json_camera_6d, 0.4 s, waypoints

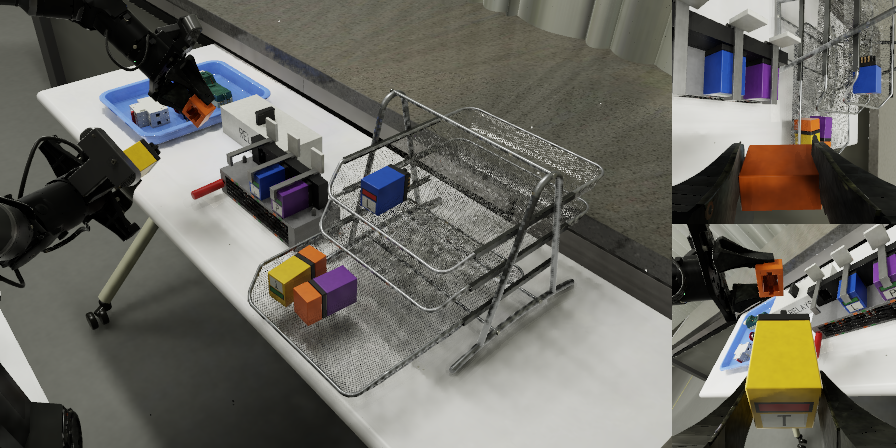R -289 -70 895, 28 -36 89, 65 75 10, 36. L -210 -188 1036, 71 69 15, 46 -30 -83, 46. Camera 704, 1 -79 -61
{"right": {"position": [-0.289, -0.070, 0.895], "rotation": [0.707, -0.552, -0.442, 0.651, 0.752, 0.102], "gripper": 0.036}, "left": {"position": [-0.210, -0.188, 1.036], "rotation": [0.533, -0.658, 0.533, 0.464, -0.300, -0.834], "gripper": 0.046}}

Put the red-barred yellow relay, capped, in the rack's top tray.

{"right": {"position": [-0.281, -0.064, 0.906], "rotation": [0.686, -0.555, -0.470, 0.649, 0.759, 0.052], "gripper": 0.020}, "left": {"position": [-0.219, -0.154, 0.993], "rotation": [0.505, -0.522, 0.687, 0.536, -0.434, -0.724], "gripper": 0.030}}
